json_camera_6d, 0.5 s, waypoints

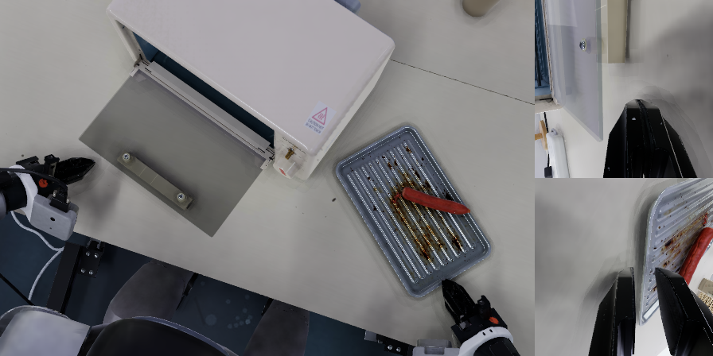R 247 152 791, -27 -57 78, -31 -71 -63, 15. L -255 -18 822, 66 -33 68, -37 64 67, 0. Camera 822, 0 -19 -98
{"right": {"position": [0.247, 0.152, 0.791], "rotation": [-0.912, 0.409, -0.010, -0.311, -0.710, -0.632], "gripper": 0.015}, "left": {"position": [-0.255, -0.018, 0.822], "rotation": [0.655, 0.693, -0.302, -0.372, 0.643, 0.669], "gripper": 0.000}}

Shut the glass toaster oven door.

{"right": {"position": [0.306, 0.152, 0.782], "rotation": [-0.951, 0.263, 0.165, -0.306, -0.708, -0.637], "gripper": 0.014}, "left": {"position": [-0.255, -0.018, 0.822], "rotation": [0.655, 0.692, -0.302, -0.372, 0.644, 0.669], "gripper": 0.000}}
